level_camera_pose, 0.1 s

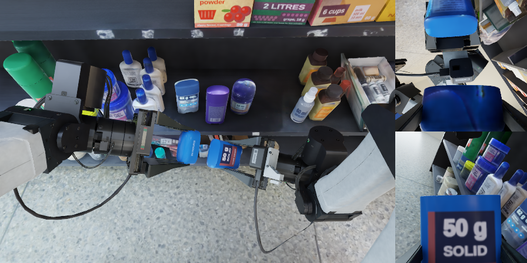R 68 474 236, -95 11 28, 20 -48 86, 56. L -23 371 203, 93 37 6, 16 -54 82, 57. Camera 554, 0 85 53, 100 0 0
R517619309405511528520452586056 L494593301593537506516446582057

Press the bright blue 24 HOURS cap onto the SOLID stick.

R513611308403506523516446583014 L494593301593537506516446582016
